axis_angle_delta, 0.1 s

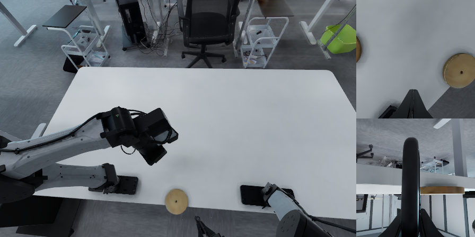R -118 -54 38, 71 40 -58, -50 87 -1, 13. L 90 110 159, -1 -24 -97, -71 -69 17, 0. Camera -81 1 723, 50 8 -86, 8 -100 -4

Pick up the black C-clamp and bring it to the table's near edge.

right position: 0.3 -0.3 -0.1; rotation: -0.75 -0.66 -0.08 0.6; gripper: 0.0
left position: 0.0 0.0 0.0; rotation: 0.92 -0.38 -0.04 0.1
